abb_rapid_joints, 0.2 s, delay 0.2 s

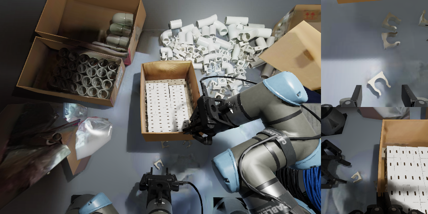R joints -64 -86 -122 -64 129 -66, 352 -92 202, -29 57 -77, 96 11 -27, 4. L joints -140 -83 -148 -25 108 -48, 191 0 69, 42 0 -91, 0 -100 -1, 57. Camera 352 1 771, 14 0 -99, 2 -100 0
T_ROB_R: MoveAbsJ [-64.1,-85.9,-122.2,-64.0,129.0,-66.3], vmax, fine, tool0;
T_ROB_R: g_MoveTo 4.3;
T_ROB_L: MoveAbsJ [-140.4,-82.9,-148.1,-24.5,108.3,-47.9], vmax, fine, tool0;
T_ROB_L: g_MoveTo 57.2;

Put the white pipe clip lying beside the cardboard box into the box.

T_ROB_R: MoveAbsJ [-64.0,-85.9,-122.0,-63.8,129.1,-66.1], vmax, fine, tool0;
T_ROB_R: g_MoveTo 0.0;
T_ROB_L: MoveAbsJ [-139.5,-83.9,-148.9,-22.5,107.5,-46.6], vmax, fine, tool0;
T_ROB_L: g_MoveTo 58.3;
